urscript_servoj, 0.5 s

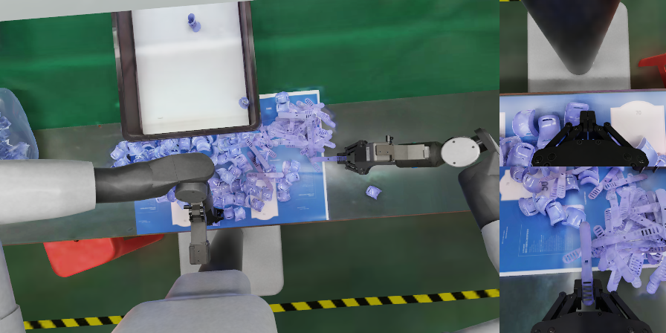R joints 79 78 -119 -74 45 -30 62, 309 -366 60, 3 71 -70, 100 -4 1, 14. L joints -89 10 126 -98 -19 -19 -60, 157 14 40, -51 3 -86, 5 100 1, 1. Camera 305 -104 774, 0 -1 -100, -8 -100 1
servoj([1.3829, 1.3658, -2.0740, -1.2939, 0.7934, -0.5271, 1.0898]) # right
rq_move(206) # right
servoj([-1.5589, 0.1729, 2.2003, -1.7093, -0.3351, -0.3289, -1.0490]) # left
rq_move(252) # left

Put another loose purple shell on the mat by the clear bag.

servoj([1.3840, 1.3640, -2.0737, -1.2912, 0.7946, -0.5279, 1.0911]) # right
rq_move(230) # right
servoj([-1.6312, 0.2134, 2.1704, -1.7780, -0.3795, -0.3186, -1.0817]) # left
rq_move(255) # left
